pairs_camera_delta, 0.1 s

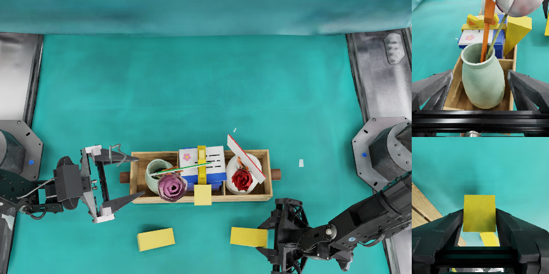R 122 221 746, -48 25 84, -12 93 -35, 36. L -146 83 722, 92 -15 35, 23 96 -19, 65. Camera 827, 2 -33 -94

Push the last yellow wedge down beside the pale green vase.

R: position x=+19 y=-9 z=-32 rotation rx=-11.8 ry=+3.3 rz=+7.8 grip=-12 | L: position x=-8 y=+8 z=-11 rotation rx=+13.7 ry=-5.8 rz=+4.9 grip=+1
